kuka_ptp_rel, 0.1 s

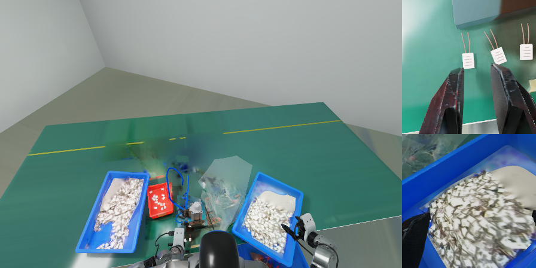R joints 29 -66 -57 1 40 41 71, 205 -366 217, 72 37 -59, 39 -91 -9, 82. L joints 9 73 -38 -53 -87 17 64, 143 156 32, 47 -1 -88, 0 -100 1, 18. Camera -49 69 1094, 67 -1 -74, 1 -100 2

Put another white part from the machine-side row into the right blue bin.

L: PTP_REL {A1 -0.38, A2 -0.11, A3 0.24, A4 0.06, A5 -1.39, A6 -0.31, A7 1.08}
L: GRIP(18.0)
